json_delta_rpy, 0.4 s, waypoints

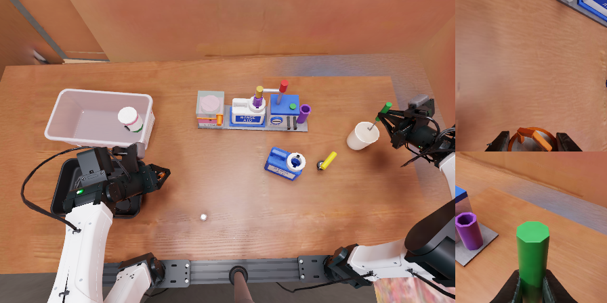R 397 -402 182, 81 44 -39, 50 -87 5, 13. L 262 221 131, 45 -51 -73, 1 -82 57, 29. Camera 68 36 801, 35 0 -94, -3 -100 -1

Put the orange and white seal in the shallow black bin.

{"right": {"position": {"x": -4.1, "y": -0.4, "z": -66.5}, "rotation": {"roll": 1.8, "pitch": 2.8, "yaw": -1.0}, "grip": 0.00}, "left": {"position": {"x": 1.1, "y": 132.8, "z": -35.6}, "rotation": {"roll": 12.6, "pitch": 14.7, "yaw": 25.3}, "grip": 0.00}}
